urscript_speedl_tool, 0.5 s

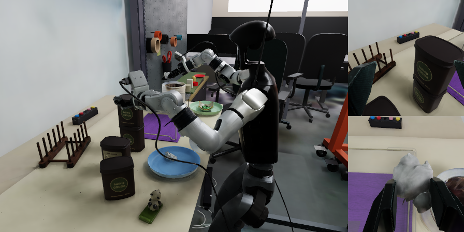R -24 280 1224, -85 50 17, 20 1 98, 32. L -157 248 770, -57 19 80, 81 -2 58, 85. Camera 506, 0 38 92, 100 0 0

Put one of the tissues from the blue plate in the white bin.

speedl(in_tool([-0.008, 0.105, 0.012, -0.29, -0.01, 0.16]), a=5) # right
rq_move(255) # right
speedl(in_tool([0.000, 0.000, 0.000, 0.00, 0.00, 0.00]), a=5) # left
rq_move(2) # left
